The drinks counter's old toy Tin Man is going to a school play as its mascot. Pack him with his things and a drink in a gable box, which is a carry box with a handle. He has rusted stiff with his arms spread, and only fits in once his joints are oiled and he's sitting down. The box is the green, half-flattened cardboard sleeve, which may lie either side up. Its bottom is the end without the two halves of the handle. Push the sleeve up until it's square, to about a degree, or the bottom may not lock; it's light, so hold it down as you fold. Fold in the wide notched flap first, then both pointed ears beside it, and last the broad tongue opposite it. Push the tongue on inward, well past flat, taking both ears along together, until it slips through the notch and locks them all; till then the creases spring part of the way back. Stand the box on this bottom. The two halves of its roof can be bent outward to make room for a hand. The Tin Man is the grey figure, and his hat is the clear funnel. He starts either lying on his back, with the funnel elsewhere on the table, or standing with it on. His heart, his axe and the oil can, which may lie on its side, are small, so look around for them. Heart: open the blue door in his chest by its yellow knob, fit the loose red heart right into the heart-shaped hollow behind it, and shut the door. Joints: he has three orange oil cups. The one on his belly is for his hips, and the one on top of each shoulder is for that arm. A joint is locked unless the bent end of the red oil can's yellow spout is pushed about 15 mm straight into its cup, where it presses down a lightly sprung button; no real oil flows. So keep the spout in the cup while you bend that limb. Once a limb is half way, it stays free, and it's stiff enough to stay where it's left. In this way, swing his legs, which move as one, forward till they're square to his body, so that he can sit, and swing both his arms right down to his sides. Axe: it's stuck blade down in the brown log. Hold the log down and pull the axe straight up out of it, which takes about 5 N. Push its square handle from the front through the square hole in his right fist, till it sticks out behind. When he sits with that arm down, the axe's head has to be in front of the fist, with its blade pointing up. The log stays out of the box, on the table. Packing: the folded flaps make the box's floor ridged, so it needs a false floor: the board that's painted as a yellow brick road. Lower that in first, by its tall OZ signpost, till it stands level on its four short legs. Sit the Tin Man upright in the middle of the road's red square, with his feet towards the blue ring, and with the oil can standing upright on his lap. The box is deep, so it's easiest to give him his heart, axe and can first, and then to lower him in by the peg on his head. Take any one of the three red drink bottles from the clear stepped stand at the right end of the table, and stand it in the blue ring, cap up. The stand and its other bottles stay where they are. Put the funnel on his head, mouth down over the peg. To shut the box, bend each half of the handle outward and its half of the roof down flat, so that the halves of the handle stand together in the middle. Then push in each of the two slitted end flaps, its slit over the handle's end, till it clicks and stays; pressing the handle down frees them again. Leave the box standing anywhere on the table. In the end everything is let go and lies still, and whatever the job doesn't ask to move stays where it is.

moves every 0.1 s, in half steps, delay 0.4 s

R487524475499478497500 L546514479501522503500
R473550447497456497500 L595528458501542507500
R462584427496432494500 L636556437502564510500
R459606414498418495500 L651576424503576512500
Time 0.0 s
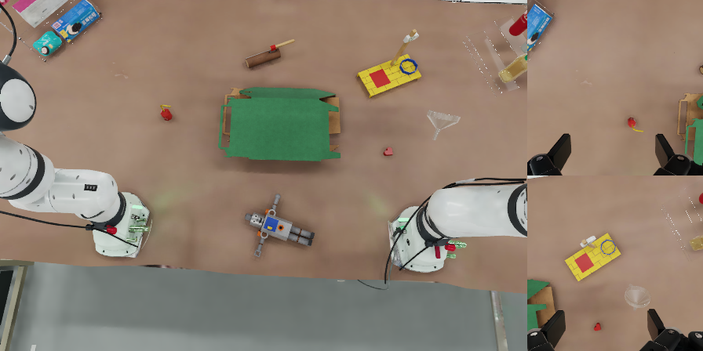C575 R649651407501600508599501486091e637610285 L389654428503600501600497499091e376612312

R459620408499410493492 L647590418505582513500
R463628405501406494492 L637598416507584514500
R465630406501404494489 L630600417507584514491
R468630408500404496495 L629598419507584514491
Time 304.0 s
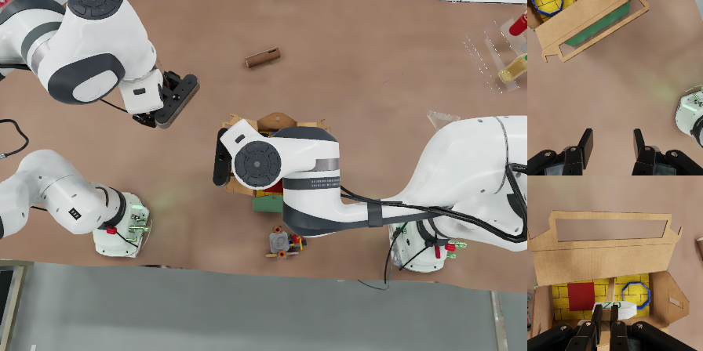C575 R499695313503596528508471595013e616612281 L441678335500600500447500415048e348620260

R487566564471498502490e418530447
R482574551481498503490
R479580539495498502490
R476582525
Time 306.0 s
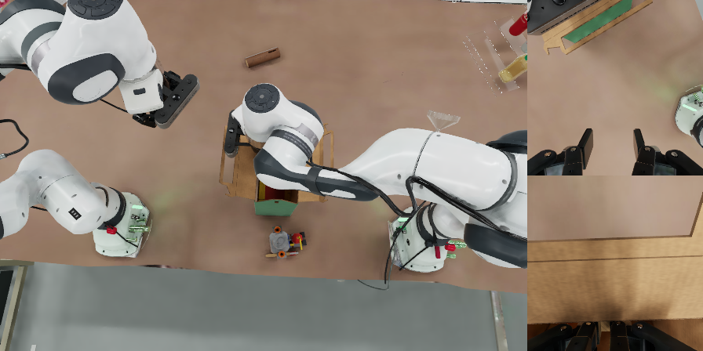C575 R500726325503600501507499600013e599619271 L441678335500600500447500415048e348620260

R486516516
R486516516
R488516517
R488516517
R488516517
R489516515
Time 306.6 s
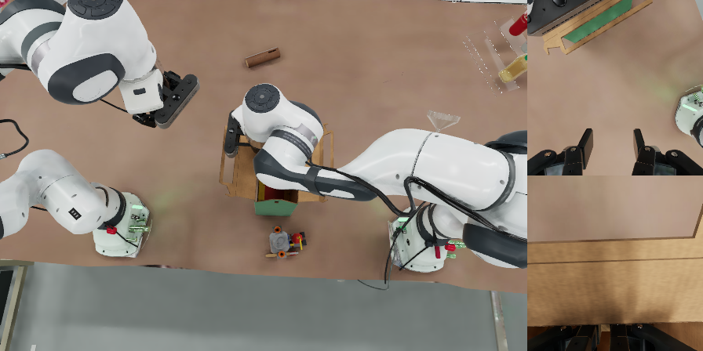C575 R500727325502600500507500600013e599619271 L441678335500600500447500415048e348620260

R489516515
R489516515
R489516515
R489516515
R489516515
R489516515
R489516515
R489516515
R489516515
R489516515
R489516515
R494508508502500501514
R499500502502500501509
R499496502502500501519
R497492503501500503510
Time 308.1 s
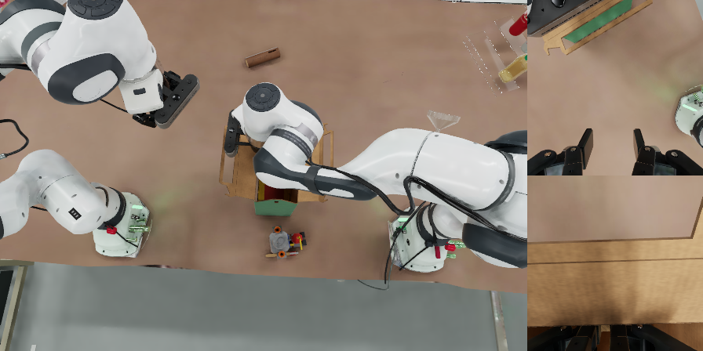C575 R500727325502600500507500600013e599619271 L441678335500600500447500415048e348620260

R498438505501500503507
R499386508
R500338504
R504312500
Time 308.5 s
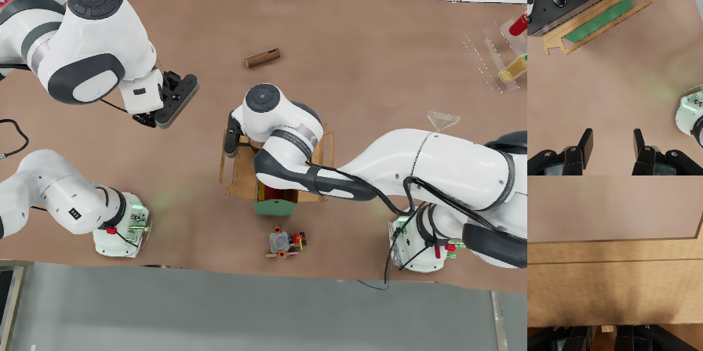C575 R500727324502600500507500600032e600619272 L441678335500600500447500415048e348620260

R527308499
R548316501
R579350500495504496500
R579396500495504498500
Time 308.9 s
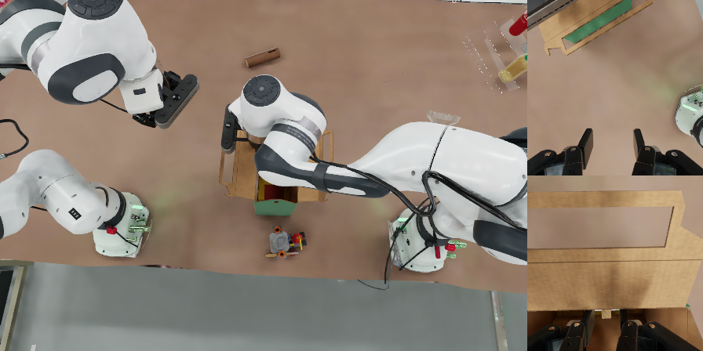C575 R498711325501600502505498600032e605616275 L441678335500600500447500415048e348620260

R603412499492504499500e642506665
R627420499491502500500e659522661
R649418493490502502500
R615442491489502504500
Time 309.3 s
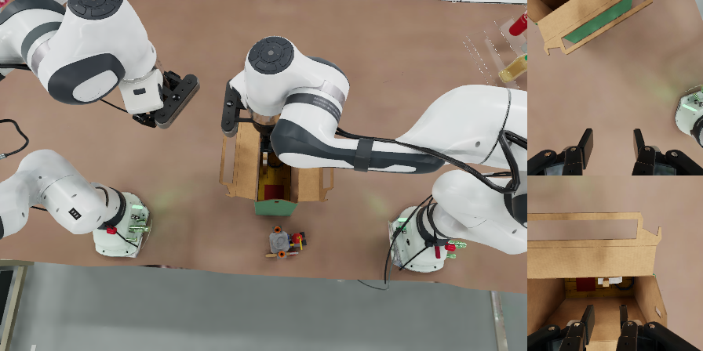C575 R505687327501600504506495600032e619613287 L441678335500600500447500415048e348620260

R577466494491502505500
R541490496
R524506495
R514508497502502495500
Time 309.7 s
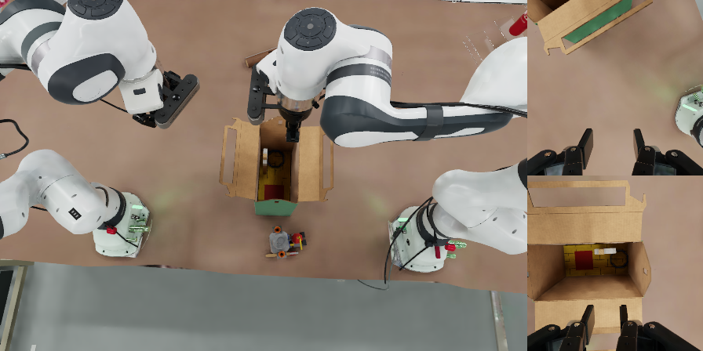C575 R521675327502600503506497600032e635614303 L441678335500600500447500415048e348620260

R511506500503502493500
R509502504502504495500
R508500506502504495500
R508500508502504495500
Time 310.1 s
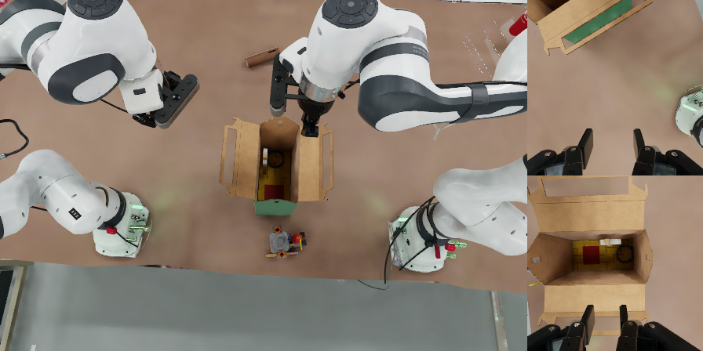C575 R525674326499600499506501600032e644616310 L441678335500600500447500415048e348620260

R508500508502504495500
R508500508502504495500
R508500508502504495500
R508500508502504495500
R508500508502502495500
R506498507
R503496508
R501496507
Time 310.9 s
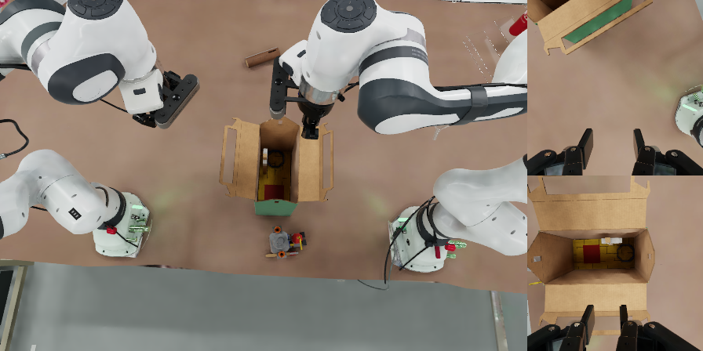C575 R526674326500600499506501600032e644616310 L441678335500600500447500415048e348620260

R501494507
R501494507
R501494507
R501494507
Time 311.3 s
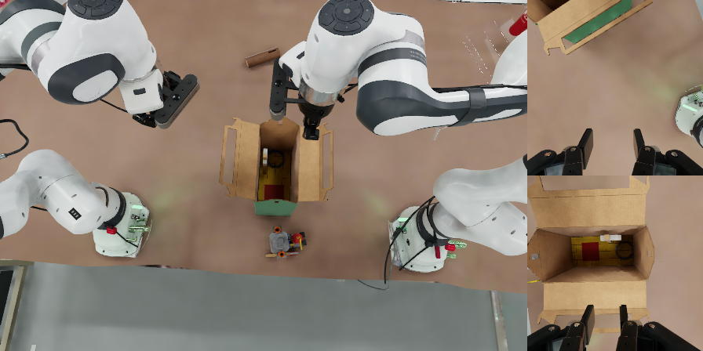C575 R526675326501600500507500600032e644616310 L441678335500600500447500415048e348620260

R501494507
R499496506
R500498504
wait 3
R499502506e500500500
R503504519e502500501
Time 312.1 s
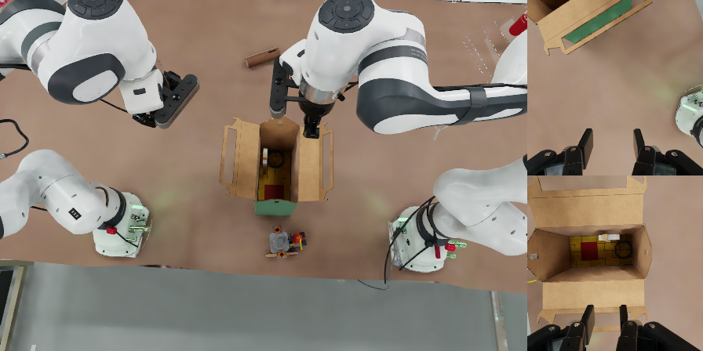C575 R526674327501600500507499600032e643616309 L441678335500600500447500415048e348620260

R507508540e502500501
R511514564500496500500e504500500
R519520591499492502500e506500501
R528524617501490503500e509500500
R536530638501488503500e510500498
R546534655502486505500e510500498
R559538670504486506500e510500498
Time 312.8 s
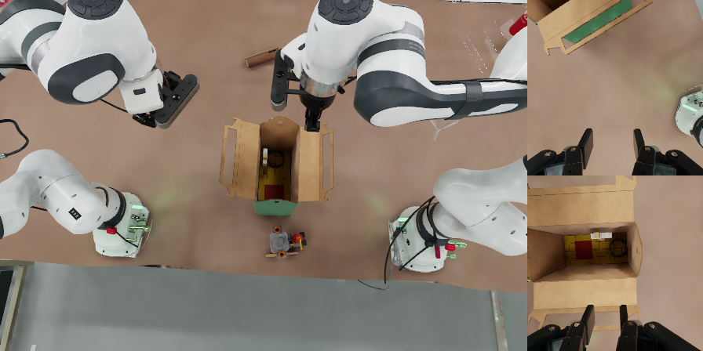C575 R529676334503600500508499600032e644616310 L441678335500600500447500415048e348620260

R577540684505484504500e511500496
R597542693505484504500e511500494
R619542696507482503500e511498494
R645542699510482502500e513498490
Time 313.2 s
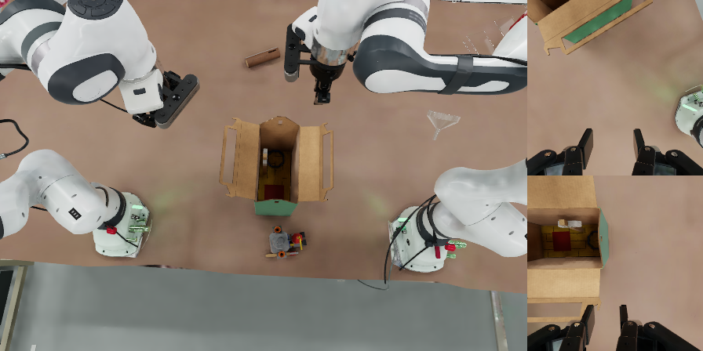C575 R538680357503600500504499600032e646617310 L441678335500600500447500415048e348620260

R670540694512482499500e516498489
R695538688512482497500e514498489
R718536676511480494500e515498487
R738534661512480492500e514496484
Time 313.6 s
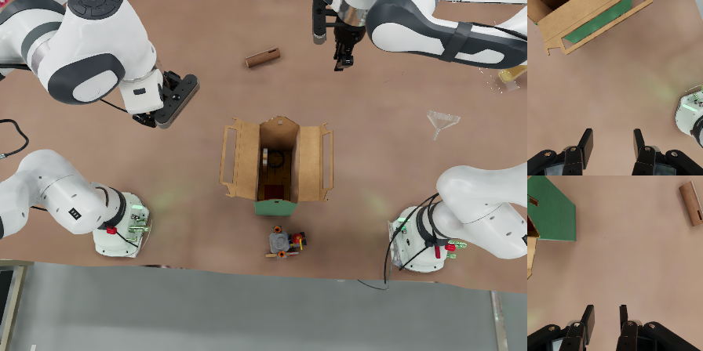C575 R557686387503600502498498600032e649617310 L441678335500600500447500415048e348620260

R757530641511480490500e514496482
R771524619512480488500e515496480
R686518575508484491500e506496485
R691516557507484488500e506496485
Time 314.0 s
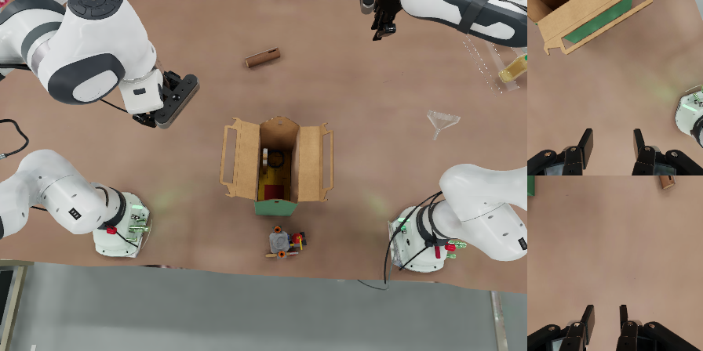C575 R592691415506600507492494599032e653617309 L441678335500600500447500415048e348620260

R707514545506482485500e505494485
R753512536506480481500e507494479
R781510520504482482500e512494477
R782508499504482482500e517496477
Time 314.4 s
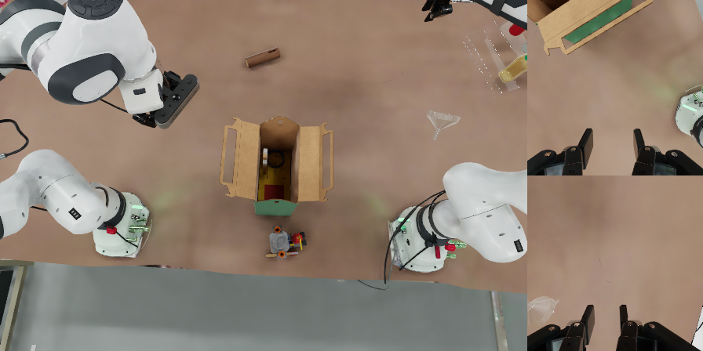C575 R630692430510599511486491599032e657617307 L441678335500600500447500415048e348620260

R766506481501482483500e519498476
R743504464499482482500e517498477
R720504452496484483500e513498480
R694504445496484485500e511496481
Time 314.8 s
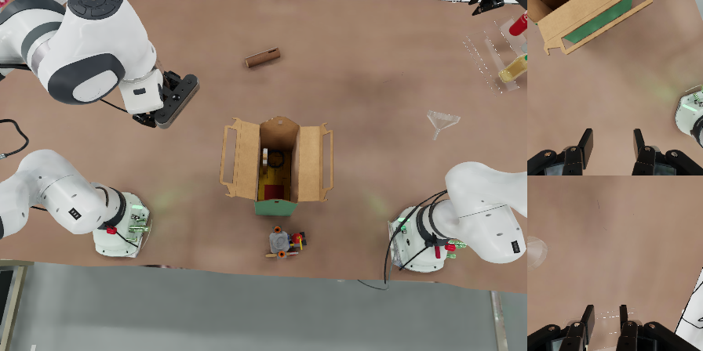C575 R673691433520597513479491597032e659617304 L441678335500600500447500415048e348620260

R666506444496486485500e508496482
R640510445497486488500e507498484
R610514452495488491500e506498485
R580520463496488494500e507500490
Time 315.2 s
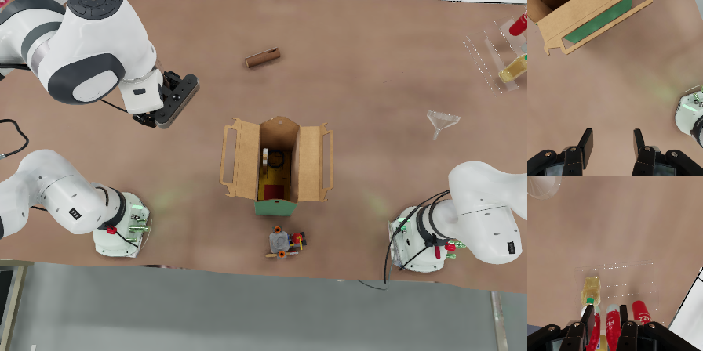C575 R712687426529595513473495596032e661617301 L441678335500600500447500415048e348620260

R547526477497490497500e507500494
R518532493500492500500e506500496
R502536501501492503500
R494538504500494504500
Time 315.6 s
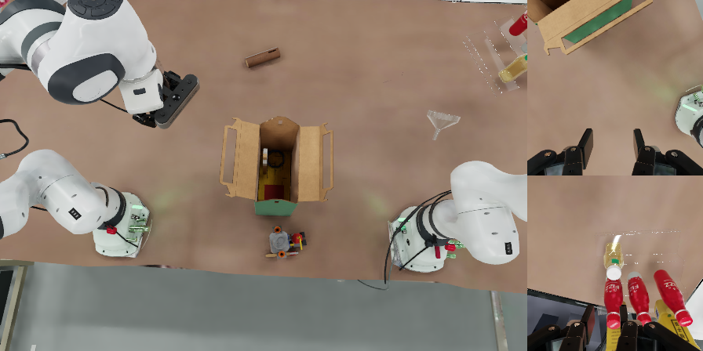C575 R733684417536593512470500595032e662616299 L441678335500600500447500415048e348620260

R494540504500494504500
R494540504500494504500
R494540504500494504500
R494540504500494504500
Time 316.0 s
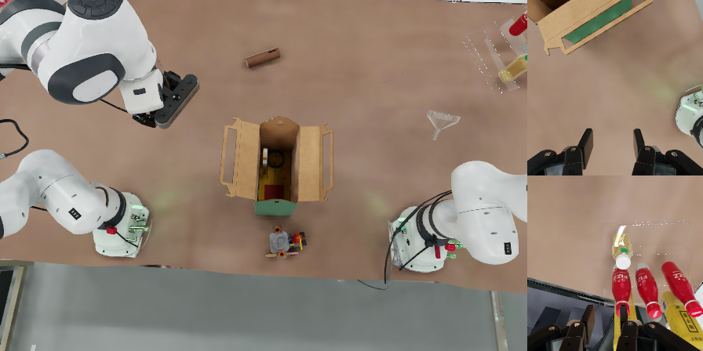C575 R736683416537592512469500595032e662616298 L441678335500600500447500415048e348620260

R494540504500494504500
R494542504500494504500
R494538504500496504500
R494532504
R496524505
R496520505
R498520505
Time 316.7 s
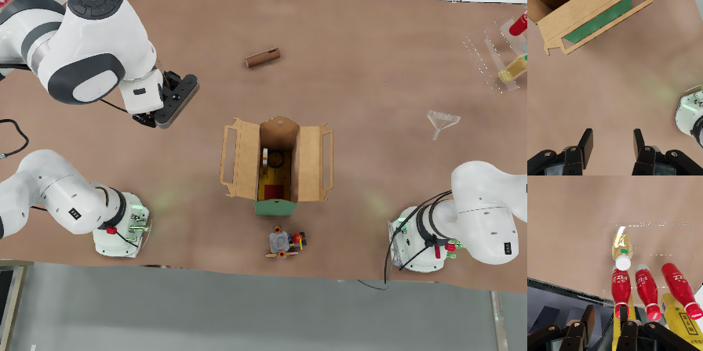C575 R736685416537592512467501595032e662616298 L441678335500600500447500415048e348620260

R498520505
R498520505
R496520505
R495520507
R496518505
R498514505
R498514505
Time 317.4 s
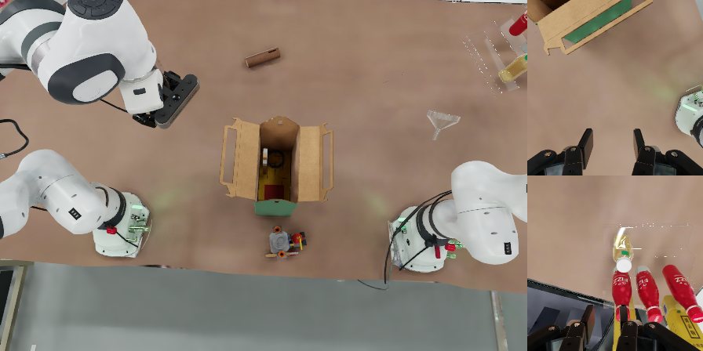C575 R736685416537592512467501595032e662616298 L441678335500600500447500415048e348620260

R498512505
R498512505
R498512505
R498512505
R498512505
R498512505
R497510503
R497506503
R497502501
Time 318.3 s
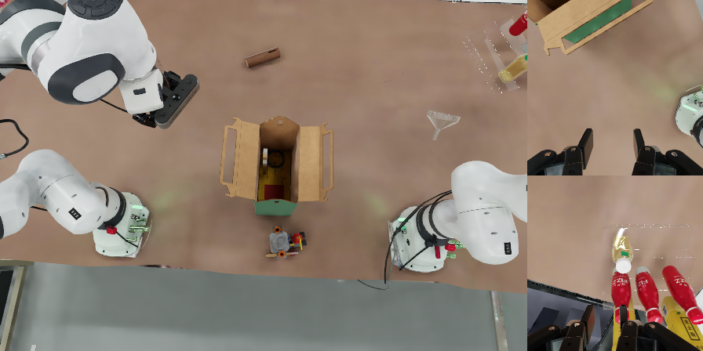C575 R736686416536592512467501594032e662616298 L441678335500600500447500415048e348620260

hold
hold
R529512519500498500508 L545492467500514500500
R561524535500498500508 L590482434500528500500
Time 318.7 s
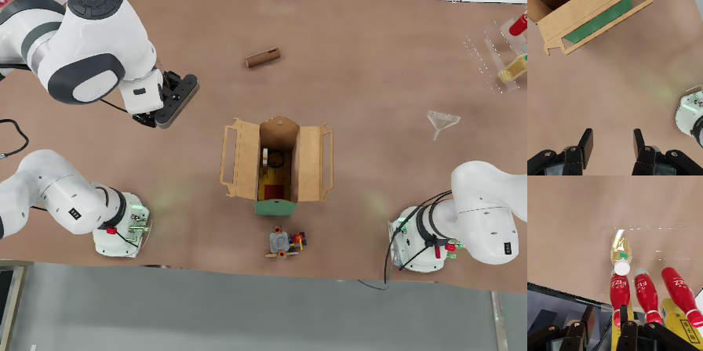C575 R736688416535593512467500594032e663617298 L441678335500600500447500415048e348620260

R586538553501500503513 L627480405500538500500
R600550566502502505508 L643482392501544503500
R599568567501504507513 L645494389498544504500
R593578567499504506508 L644506386498546504500e570460564
R562558549498506505505 L638518384497546503500e574462565
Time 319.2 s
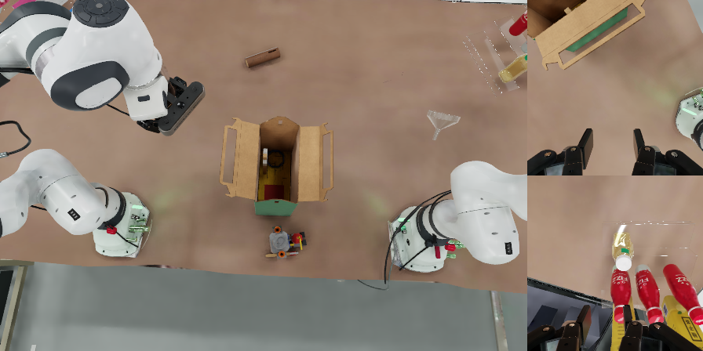C575 R742689418538592513465501594043e668620300 L449676327501600501440501420048e349619262

R535530530498506505500 L636528378497546503500
R513504515497506503500 L632542377496544505500
R505486502497506501500 L631550376496544505500
R502482496496506500500 L628564377496544505500
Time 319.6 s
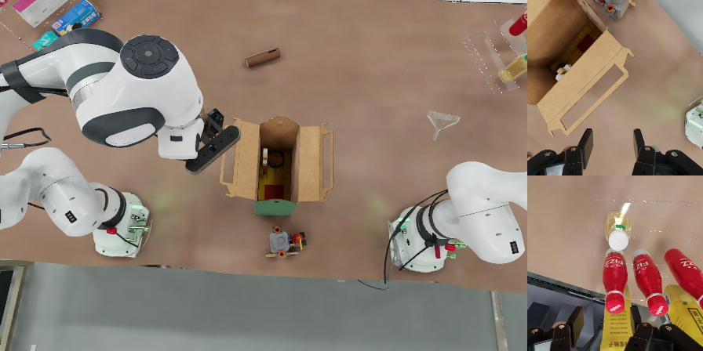C575 R756700427536592515464499593056e681628306 L469676308501600502423502436048e355615267

R501486494496506500500 L626572381497544503500
R499490493494506499500 L623584388498546504500
R499492493496506500500 L622594396500546504500
R499492493496506500500 L613610405500538504500
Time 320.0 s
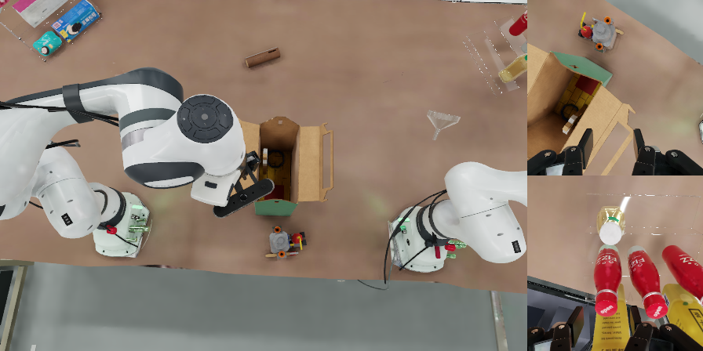C575 R757702429535592516464498593056e684633309 L486684288501600501411502455048e366612274

R501492494496506500500 L608626412498530504500
R501492494496506500500 L588646434497518503500
R501492494496506500500 L569662452497508503500
R501494494496506500500 L546618474
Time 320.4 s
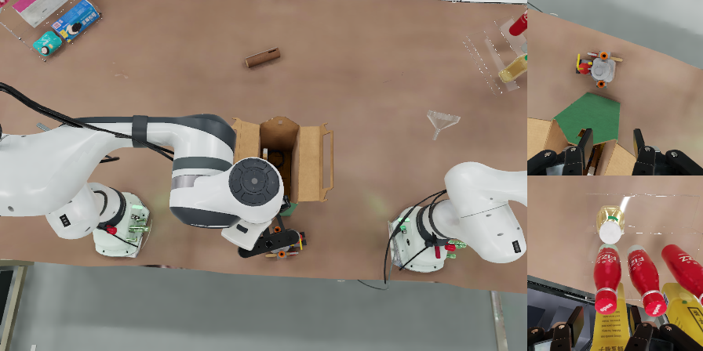C575 R757702429535593516464498593056e684633309 L501697271501600501403502476048e382611281

R501494494496506500500 L529570489
R500494496496504500500 L518524499
R500496496 L514498504
R502496496 L511490505
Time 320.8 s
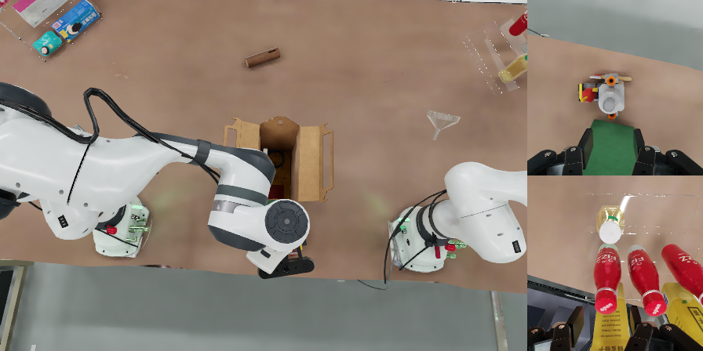C575 R757701429535593515464498593056e684633310 L511719262500600500401500483048e398613289

R502496496 L507492503
R502498496 L505494504
R502498496 L505496504
R502498496 L504496506
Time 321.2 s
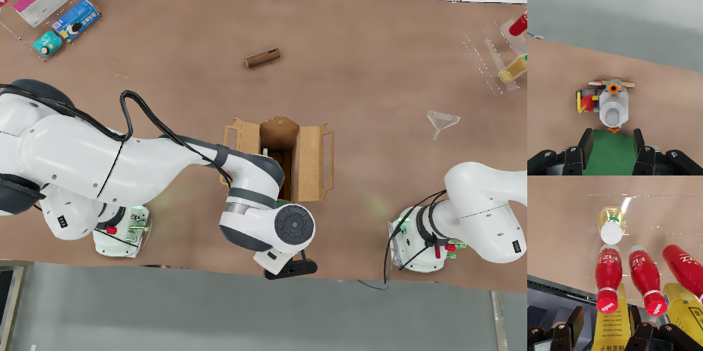C575 R757701429535593514465499593056e684633310 L512723261500600499402499483048e403615291

R502498496 L502496505
R502498496 L500498504
L500498504
L500498504
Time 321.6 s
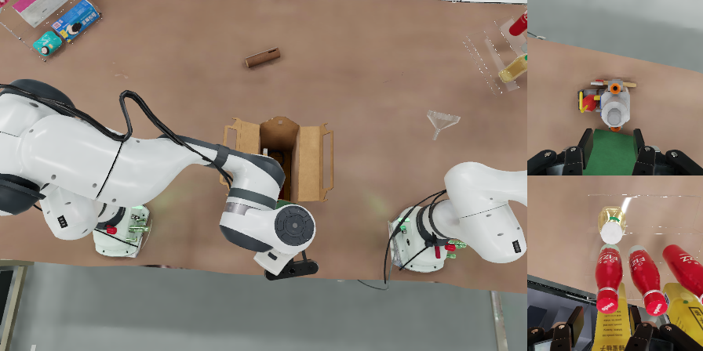C575 R757701429535593514465499594056e684633310 L513723261500600499401500483048e403615291

L500498504
L500498504
L500498504
hold
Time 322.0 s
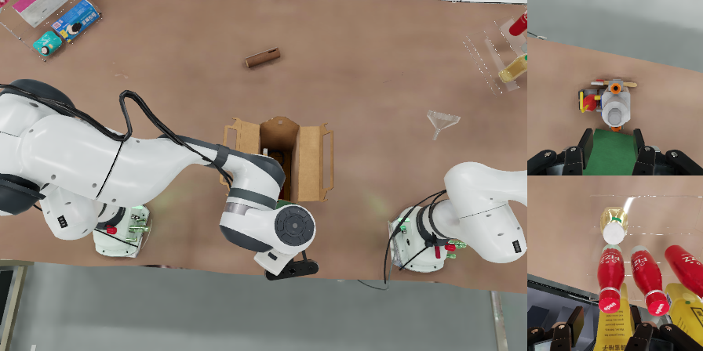C575 R757701428535593513465500594056e684633310 L513722261500600499401500483048e403615291

hold
hold
hold
hold
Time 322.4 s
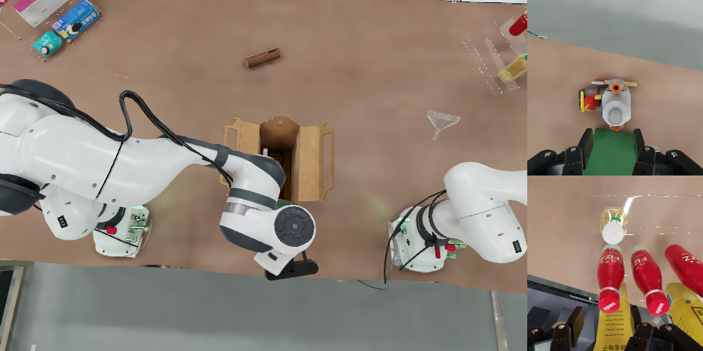C575 R757701428535593513466500594056e684633310 L513722261500600500401500483048e403615291

hold
hold
hold
hold
